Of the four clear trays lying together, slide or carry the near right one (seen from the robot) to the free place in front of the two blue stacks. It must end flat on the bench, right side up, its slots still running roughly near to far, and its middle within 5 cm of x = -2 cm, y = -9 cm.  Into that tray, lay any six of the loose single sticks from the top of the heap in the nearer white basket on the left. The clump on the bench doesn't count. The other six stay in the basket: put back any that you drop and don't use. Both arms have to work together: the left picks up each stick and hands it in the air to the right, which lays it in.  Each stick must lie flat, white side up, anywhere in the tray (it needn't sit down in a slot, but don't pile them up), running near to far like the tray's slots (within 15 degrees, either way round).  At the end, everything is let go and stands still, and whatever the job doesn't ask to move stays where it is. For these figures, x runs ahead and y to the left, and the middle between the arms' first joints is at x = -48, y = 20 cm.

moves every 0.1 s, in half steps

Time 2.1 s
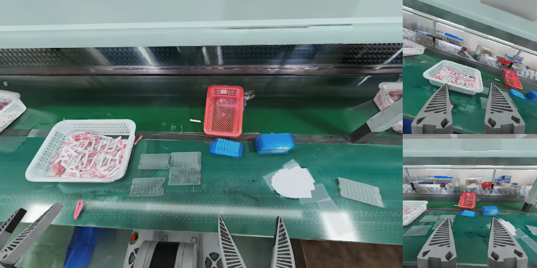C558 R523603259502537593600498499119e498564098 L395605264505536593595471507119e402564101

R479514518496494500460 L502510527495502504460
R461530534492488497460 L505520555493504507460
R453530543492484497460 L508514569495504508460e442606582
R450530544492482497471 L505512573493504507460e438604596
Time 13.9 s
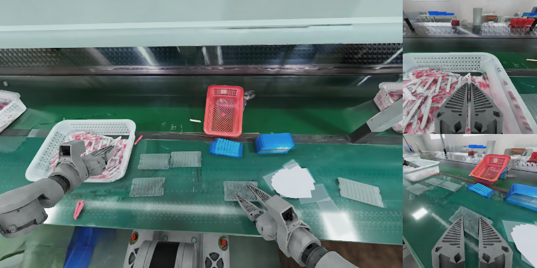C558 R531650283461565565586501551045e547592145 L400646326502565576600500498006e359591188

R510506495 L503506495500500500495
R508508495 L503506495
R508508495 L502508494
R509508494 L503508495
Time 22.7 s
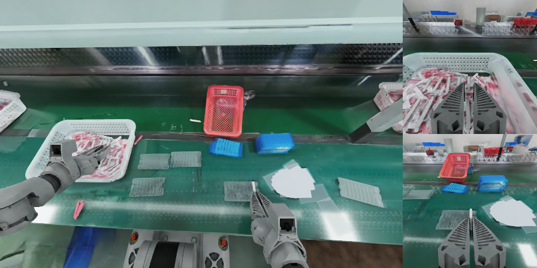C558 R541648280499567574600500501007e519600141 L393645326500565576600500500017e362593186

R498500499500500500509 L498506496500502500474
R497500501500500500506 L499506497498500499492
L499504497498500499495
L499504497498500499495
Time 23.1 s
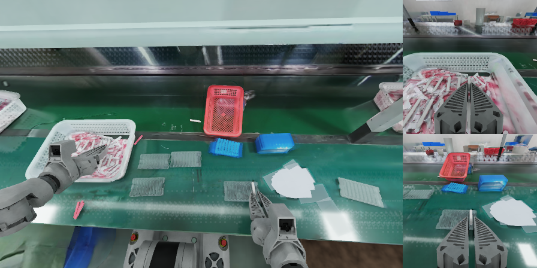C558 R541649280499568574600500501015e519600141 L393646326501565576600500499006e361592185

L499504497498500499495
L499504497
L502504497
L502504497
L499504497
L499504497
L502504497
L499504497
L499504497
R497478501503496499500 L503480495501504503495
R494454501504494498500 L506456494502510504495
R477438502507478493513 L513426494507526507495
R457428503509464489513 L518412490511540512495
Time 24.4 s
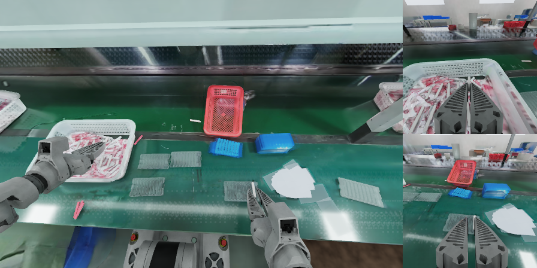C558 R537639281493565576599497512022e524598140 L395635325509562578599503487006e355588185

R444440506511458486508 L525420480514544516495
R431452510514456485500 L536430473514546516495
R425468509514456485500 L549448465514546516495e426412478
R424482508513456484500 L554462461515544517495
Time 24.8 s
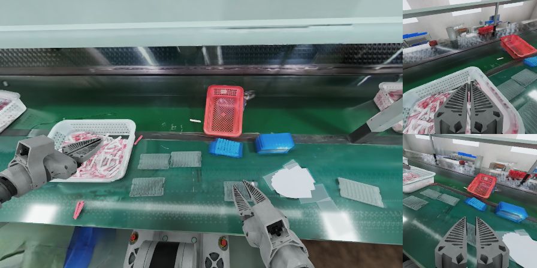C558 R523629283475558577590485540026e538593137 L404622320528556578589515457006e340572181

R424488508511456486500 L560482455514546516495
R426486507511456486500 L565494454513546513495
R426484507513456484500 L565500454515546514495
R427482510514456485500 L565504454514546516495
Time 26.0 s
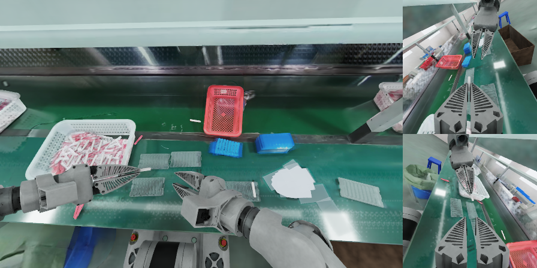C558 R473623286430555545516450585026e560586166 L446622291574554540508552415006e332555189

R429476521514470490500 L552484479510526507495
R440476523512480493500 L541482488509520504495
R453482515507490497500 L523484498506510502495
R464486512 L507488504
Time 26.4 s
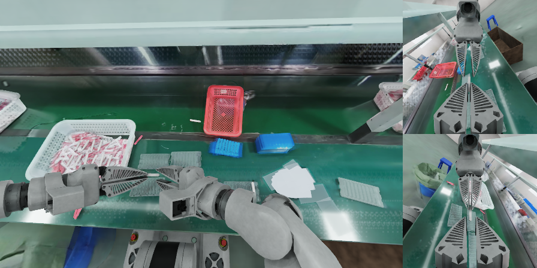C558 R461621288427556539503445583026e558587177 L452620288577555534497555417006e334556193

R481494507 L502494504
R495494504 L502496501
L501496503
L501496503
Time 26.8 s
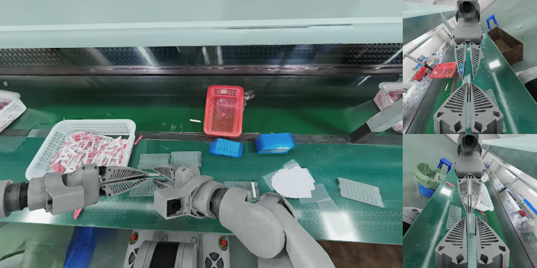C558 R459620289427556540503444583026e557588178 L452620288577555534497556417006e334556193

L501496503
L502496501
L502496501
L501496503
L501498503
hold
hold
L501498503
L501498503
L501496503
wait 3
R501502498
R500504496
R501504498
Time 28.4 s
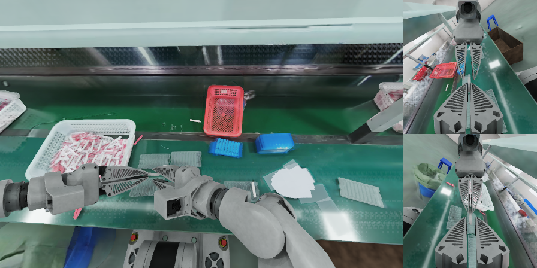C558 R459620289427556539503445583026e557588178 L452620288577555534497556417006e334556193

hold
R502502501500500500474
R500500500500500500474
R500500500500500500492
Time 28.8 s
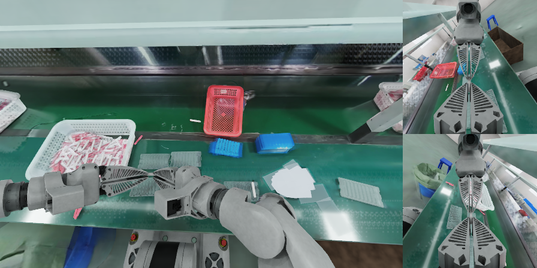C558 R459620289427556539503445583006e557588178 L452620288577555534497556417006e334556193

R500502500500500500495
R500500500500500500495
R500500500500500500495
L500500500500500500522
L498500499500500500522
R525502497499506502495 L472498506497494498517
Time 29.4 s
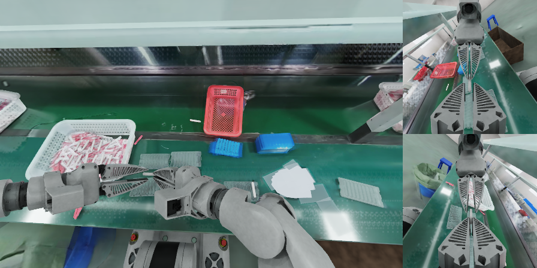C558 R460620289427556540504444583006e558588177 L451619289577554535498556417024e333556192

R550504496498510503495 L447498509496486495500
R571514489490526508495 L424506515491470492500
R582520484485538512495 L417514518483458489500
R581534474481544514495 L420526517482454488500e494512436
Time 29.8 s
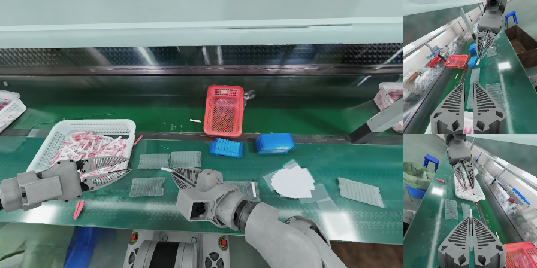C558 R476619290434553553524449582006e560586165 L436615296570551550522551417025e330550184

R578538472480544516495 L425530521482454488500e501534436
R572536473482544517495 L433528523479452484500
R570532476482544517495 L436520530482452484500
R567530477482546517495 L438514534484452485500
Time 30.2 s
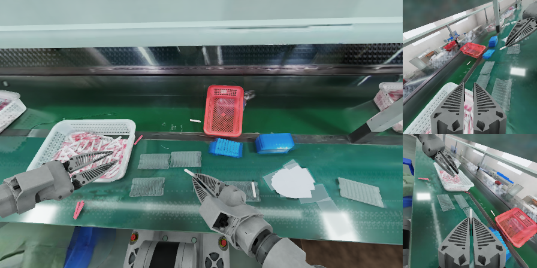C558 R492624288447553566555461574006e555587148 L422618303556551566554538425025e331557175

R570528481482546517495 L437512535484452485500
R570526481484546518495 L437508538484452485500
R572522485485546516495 L438502541485452486500
R572522485485546516495 L437502543488452485500
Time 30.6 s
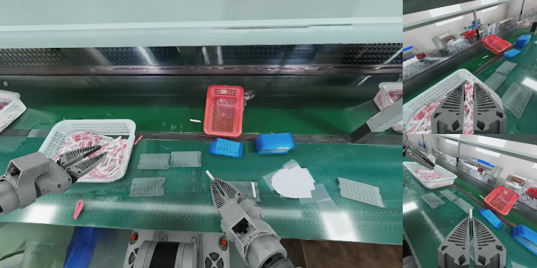C558 R507628285465556575580476556006e545591139 L408620311536554576580524446025e337568174

R574520486485546516495 L439504544488452485500
R574522486485546516495 L441516543486452484500
R575522487485546516495 L444524542486454484500
R576528489486546517495 L446542539486452484500
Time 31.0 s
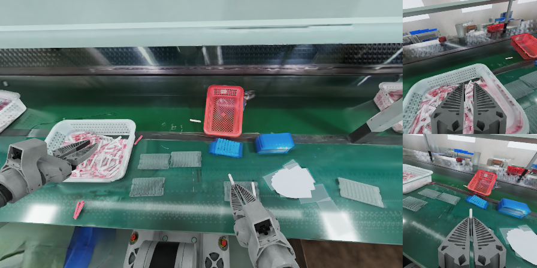C558 R523633282484562577595490528006e532596138 L394625320513559580596512475025e349583179

R575534491487546516495 L453554536488452482500
R561546494489542514495 L469564530488456482500
R550552496489538514495 L476570523486460484500
R530548498495520508495 L485558516492478490500e529514518
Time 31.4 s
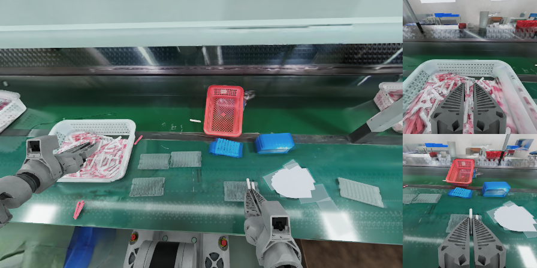C558 R536642281499567574600499502006e518600142 L386637325497565576600500504025e365595185

R514540500498506503495 L491544513498494496500e483490504
R507524497 L483522508
R501510498 L491510499
L501504498
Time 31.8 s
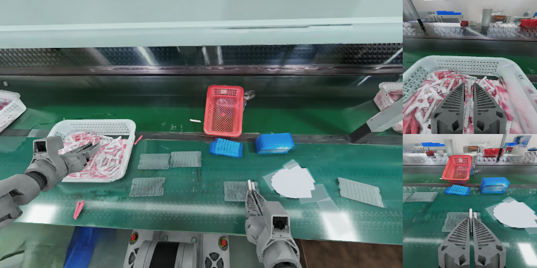C558 R537646281500567574600500500006e517600142 L384641326496565575600500506025e363594185

L503504499
L503504499
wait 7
R499504497 L499512497
R498508496500498500495 L499522497500504500500
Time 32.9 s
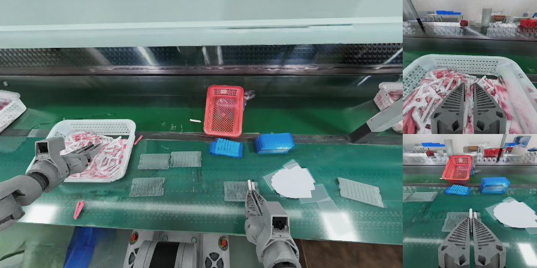C558 R537646281499567574600500500006e517600142 L385643326497566575600499505025e363594185

R496512495 L498524496
R498512496500496500495 L492520497
R499508497 L497514498
R501506498 L496508495
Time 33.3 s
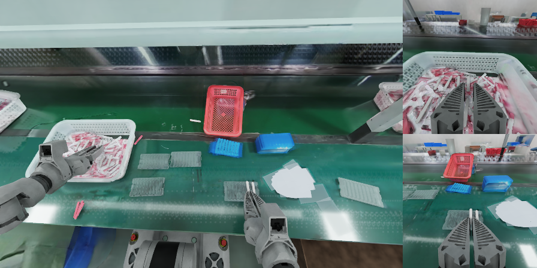C558 R536648280498567574600501502006e518600140 L385645326498565576600499504025e361593184

R503502499500500500514 L497508493500500500475e488492497
R503500499500500500509 L496508495499500502475e487492499
R503500499500500500506 L499508497499500502493
L499506497497500501495
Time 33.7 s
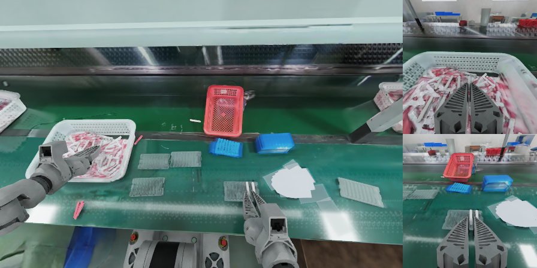C558 R536649280498567574600501502015e518600140 L385646326497565576600500504006e360592183

L499506497498500499495
L500506496498500499495
L500506496
L500506496
L499506494
L499506494
R499476502501498498500 L503482495499506502495
R494454501502494497500 L506456494501510503495
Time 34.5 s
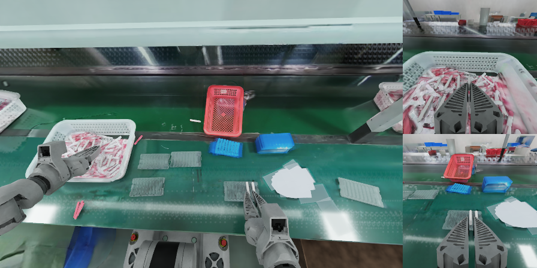C558 R536646280498567574600500504015e520599140 L385644325499565576600500502006e357590183

R473436504507476493513 L512422493508526510495
R459428509512462489513 L520402491513540513495
R445440507514458485508 L529414478512546518495
R434454507514458485500 L543428471514548519495e417410477
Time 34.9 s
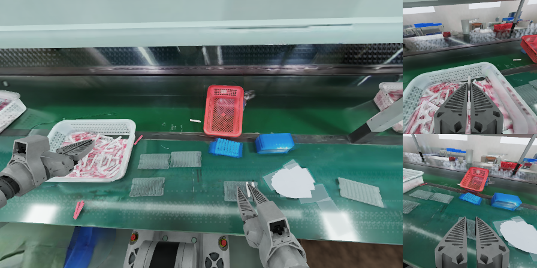C558 R527633282483561577596491528026e532596138 L392627322516559579596508474006e345579180

R426468507511458486500 L556450465515546517495
R425476509513456484500 L562468459515546517495
R425484509513456484500 L569488456514548516495
R426488507511456486500 L571496456514548516495
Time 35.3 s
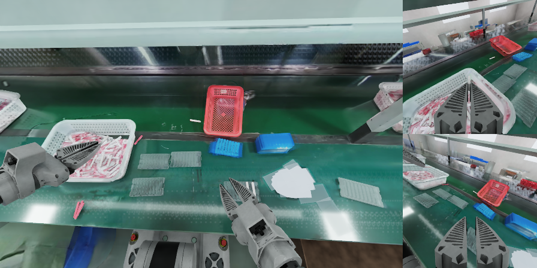C558 R512628284466557575582479554026e544591138 L406620315537553576581522445006e334564176

R426488507513456487500 L574502455514546516495
R429484511514458485500 L571504456514546516495
R428482513514458485500 L572500458514546516495
R429480514514456485500 L571498460514548516495
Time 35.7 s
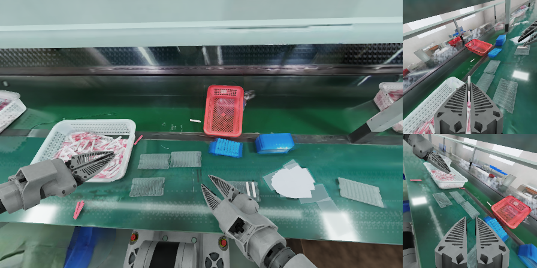C558 R497625285449554567560467573026e554587145 L422621305556552565556535425006e331556178

R429480514515456484500 L573494461516548515495
R428480515515458484500 L572488466517546514495e502492530
R427480517516458486500 L575488465517546514495e507506533
R427478517516458486500 L578484467517546514495
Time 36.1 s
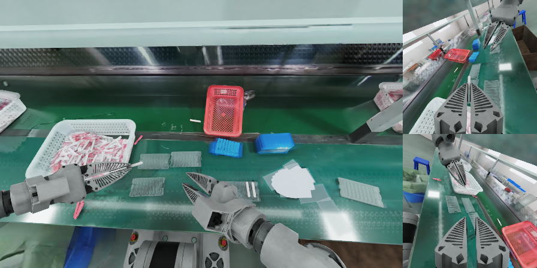C558 R481623286435554553532455584026e560585158 L438622295570553548523547415006e331554185

R424478518517458485500 L575480472516540513495
R421478518519458486500 L569476478515536510495
R429478521515470488500 L555480485513528506495
R437480521512480493500 L540482493511520505495
